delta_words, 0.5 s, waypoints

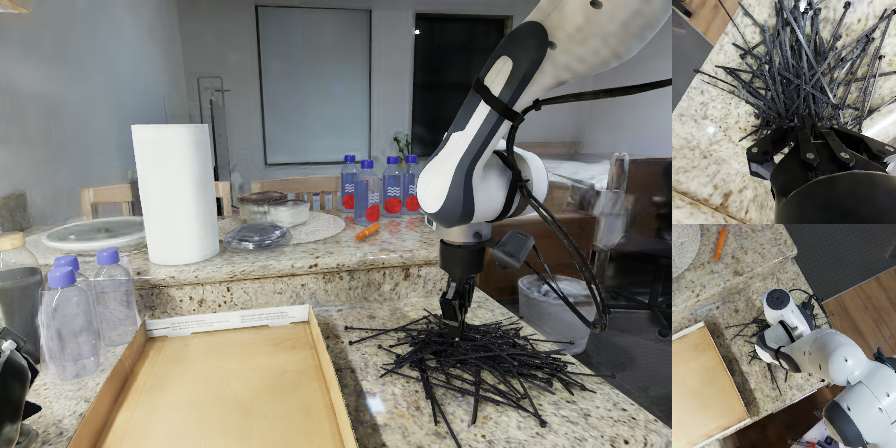R 210 359 642, 0 100 0, -55 0 -84, 14. Camera 399, 0 25 97, 100 1 0

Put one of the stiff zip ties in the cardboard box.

R left 1 down 1 away 3 tipaway 0 close 1
